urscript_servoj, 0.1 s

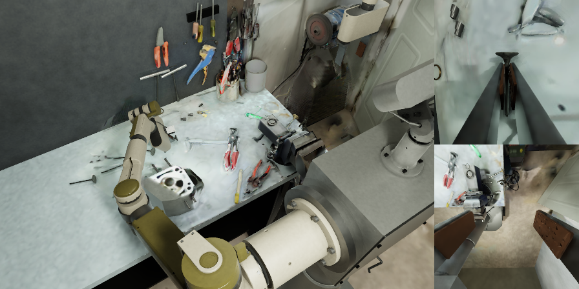R joints 27 38 -102 -67 -108 -125, 425 -380 418, -3 1 -100, -2 -100 -1, 84. L joints 18 80 -35 -104 52 87, 717 185 27, 21 -43 -88, -94 15 -30, 5. Camera -121 442 1069, 54 -31 -78, -50 -86 0
servoj([0.4662, 0.6711, -1.7731, -1.1723, -1.8766, -2.1865]) # right
rq_move(0) # right
servoj([0.3119, 1.3963, -0.6023, -1.8168, 0.9151, 1.5163]) # left
rq_move(239) # left

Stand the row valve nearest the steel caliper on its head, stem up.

servoj([0.3344, 1.3811, -0.5208, -2.1055, 0.8964, 1.5707]) # left
rq_move(251) # left
